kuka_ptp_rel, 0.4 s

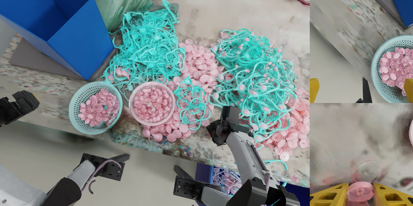R joints -5 94 49 -40 6 47, 274 -269 13, 8 -10 -99, -80 -61 0, 25. L joints 58 76 98 -85 6 10, 160 450 310, 33 32 -89, 72 -69 1, 94. Camera 151 3 752, 27 6 -96, 22 -98 0

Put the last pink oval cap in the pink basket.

R: PTP_REL {A1 0.37, A2 -8.01, A3 0.51, A4 -4.32, A5 -0.20, A6 0.12}
R: GRIP(10.1)
